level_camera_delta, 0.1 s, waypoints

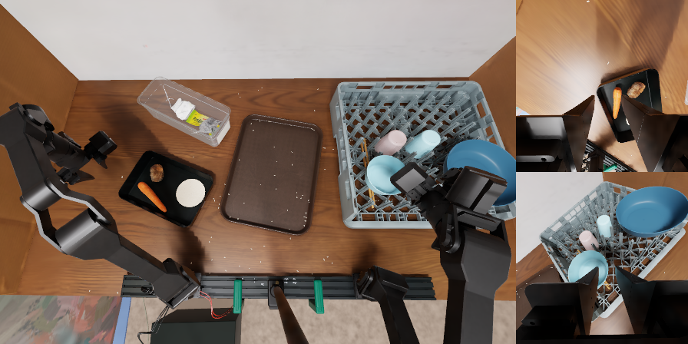R 388 570 165, 32 74 60, 72 22 -65, 25. L -471 640 242, 0 100 0, 69 0 72, 39. Camera 798, -2 94 35, 100 2 0

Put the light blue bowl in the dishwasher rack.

done
